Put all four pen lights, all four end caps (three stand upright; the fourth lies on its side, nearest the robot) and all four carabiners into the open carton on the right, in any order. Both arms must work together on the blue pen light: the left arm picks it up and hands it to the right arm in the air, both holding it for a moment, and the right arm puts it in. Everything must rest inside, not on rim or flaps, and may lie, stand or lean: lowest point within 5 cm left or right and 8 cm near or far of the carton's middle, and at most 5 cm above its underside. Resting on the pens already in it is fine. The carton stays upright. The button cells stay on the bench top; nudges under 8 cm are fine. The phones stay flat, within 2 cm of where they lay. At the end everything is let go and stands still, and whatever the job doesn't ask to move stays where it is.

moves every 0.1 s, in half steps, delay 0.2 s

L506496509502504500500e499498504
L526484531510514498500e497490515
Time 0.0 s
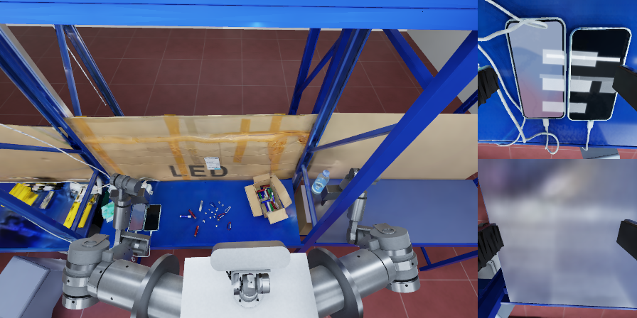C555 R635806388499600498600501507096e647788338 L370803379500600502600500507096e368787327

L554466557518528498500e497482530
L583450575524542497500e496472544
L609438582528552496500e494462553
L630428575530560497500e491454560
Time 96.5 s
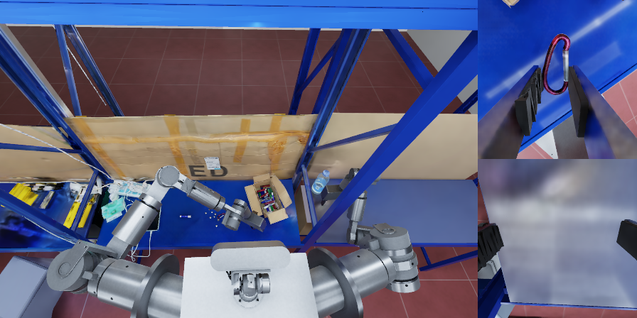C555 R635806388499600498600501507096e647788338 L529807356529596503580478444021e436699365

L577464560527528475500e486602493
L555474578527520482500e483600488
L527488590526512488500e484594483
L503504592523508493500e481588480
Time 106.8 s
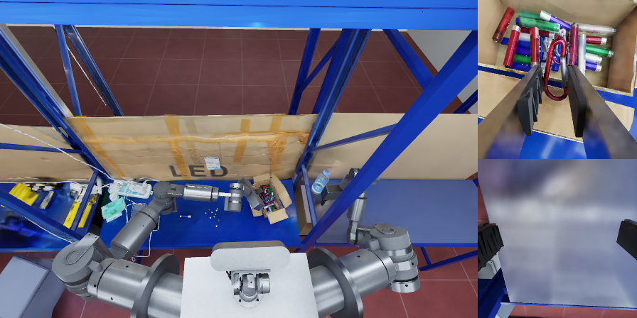C555 R635806388499600498600501507096e647788338 L537799393545586525548500412019e422734366

L519506512503496493500e514530478
L507504503e506510490
hold
hold
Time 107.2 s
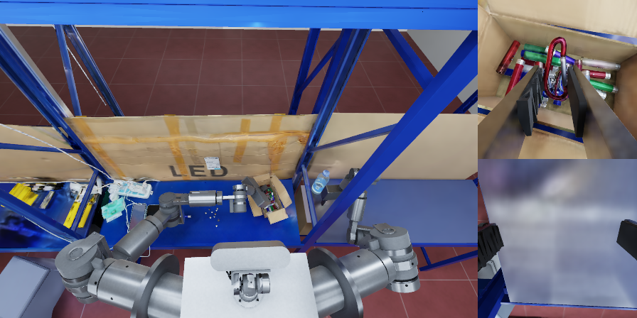C555 R635806388499600498600501507096e647788338 L544799398551581530551500414020e426743359

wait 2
L500510500
L500518500
L500520500
L498520500
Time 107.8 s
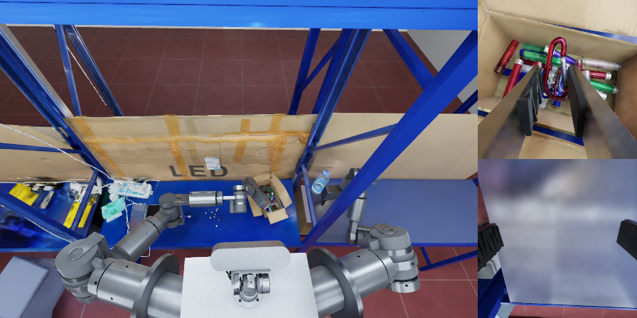C555 R635806388499600498600501507096e647788338 L544800398551581530551499414020e427744359

L500522500
L500522500
L500520500
L500520500
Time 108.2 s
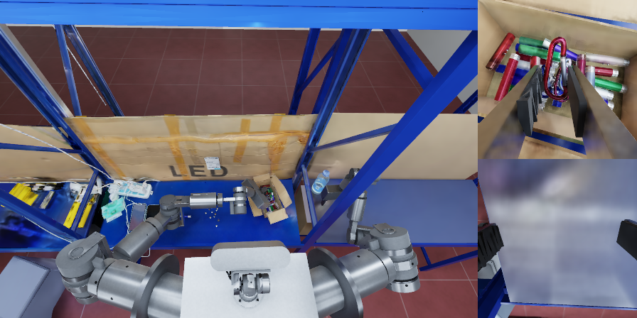C555 R635806388499600498600501507096e647788338 L544805399551581530551499414020e427746358

L500520498
L500518498
L500512500e500496502
L498508500e499492504
